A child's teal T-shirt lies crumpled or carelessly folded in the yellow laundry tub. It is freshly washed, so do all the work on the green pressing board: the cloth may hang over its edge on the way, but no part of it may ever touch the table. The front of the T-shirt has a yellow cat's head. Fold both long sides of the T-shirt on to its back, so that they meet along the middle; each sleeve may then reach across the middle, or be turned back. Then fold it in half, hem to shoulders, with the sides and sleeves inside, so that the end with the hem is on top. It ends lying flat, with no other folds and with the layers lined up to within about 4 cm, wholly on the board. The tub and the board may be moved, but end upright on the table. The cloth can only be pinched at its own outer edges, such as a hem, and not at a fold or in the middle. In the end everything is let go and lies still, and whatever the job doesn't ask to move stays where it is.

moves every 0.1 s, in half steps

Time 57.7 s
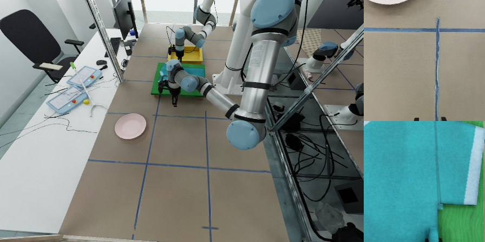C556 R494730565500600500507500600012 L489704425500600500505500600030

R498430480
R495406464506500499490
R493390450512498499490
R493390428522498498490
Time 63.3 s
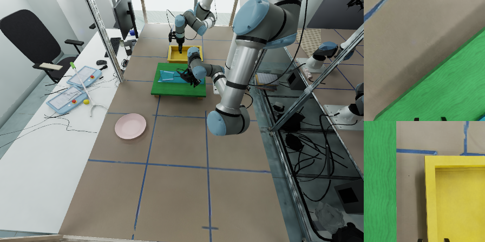C556 R495709594502597525506475597030 L522712482506599514427494568030

R523474743456498504500 L629528715513408487500
R522474727458498504500 L629528715513408487500
R519478681466498503500 L622526701511414487500
R516482641474498502500 L614524688511420487500
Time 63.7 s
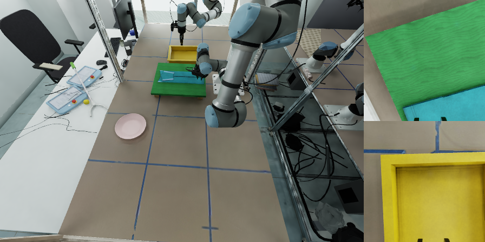C556 R498706626501600506506494600030 L539716510504598522405497531030

R511488591484498502500 L593520650509436489500
R505492554490498501500 L574514619507450493500
R502496526 L550510578506468495500
R501498510 L531506547504480498500
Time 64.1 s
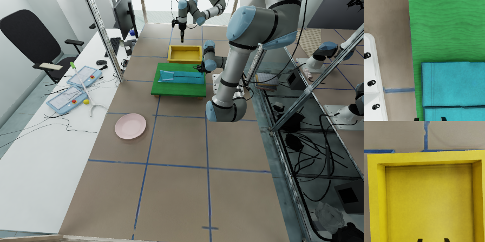C556 R499705634500600501505499600030 L548718525502597525400499509030

R498498504 L517502527502490498500
L509502513
L505500508
L505500506
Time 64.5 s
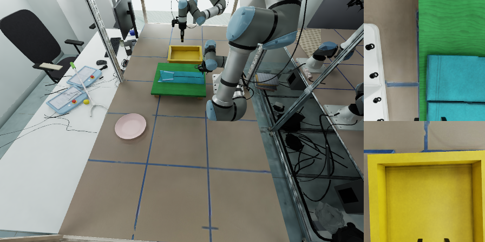C556 R499704635500600500505500600030 L549719527501597526400500505030

L502500504
hold
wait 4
L498512496
L497524494
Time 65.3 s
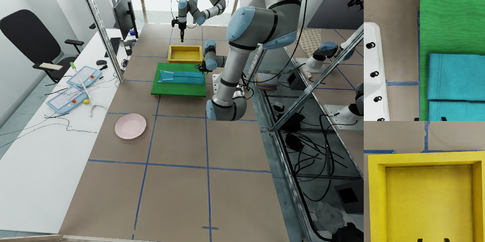C556 R499704635500600500505500600030 L549719528502597526400500505030

L495544494
L495560494
L496558496
L498550500
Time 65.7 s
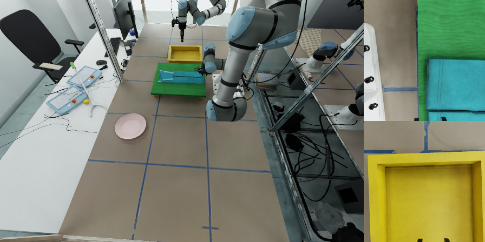C556 R499704635500600500505500600030 L549725527502597526400500506030

L498534500500500500470
L500520500500500500470
L500510500500500500470
L500506500
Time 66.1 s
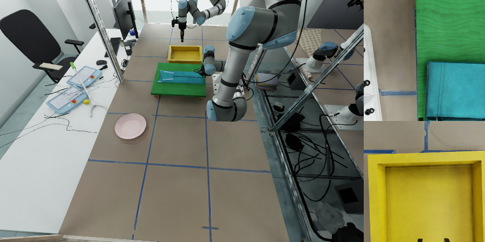C556 R499704635500600500505500600030 L549728527502597526400500506015

L500504500500500500481
L500502500500500500489
L500500500500500500489
L500500500500500500489
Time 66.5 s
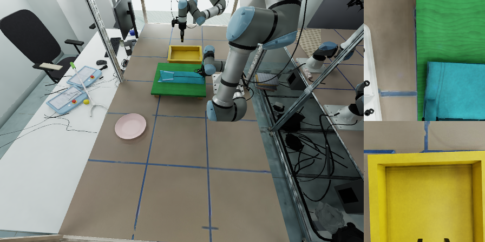C556 R499704635500600500505500600030 L549728527502597526400500506011

hold
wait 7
L500486500
L500472500
L498434498
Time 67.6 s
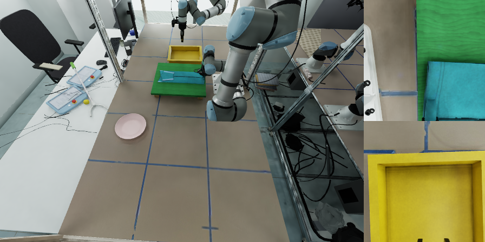C556 R499704635500600500505500600030 L549727527502597526400500506011

L494402501
L478362502
L464336501
L438324504502500498490
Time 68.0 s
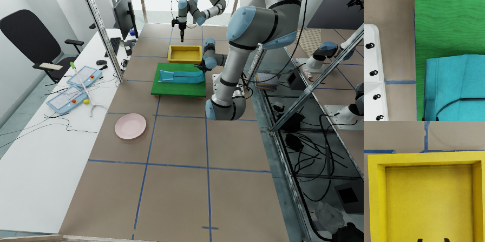C556 R499704635500600500505500600030 L547713527502597525400500506011

L416320504502500496490
L390328505501500490490
L372338506501500486490
L352356506500500482490
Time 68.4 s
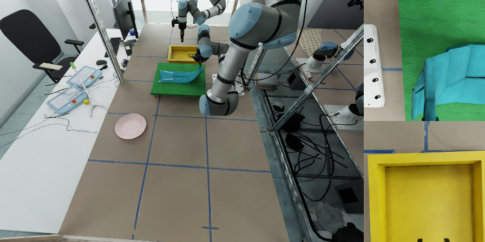C556 R499704635500600500505500600030 L535693528505596526400504506011

L336372508500500478490
L320398509498500476490
L310416510500498474490
L300440511500498474490
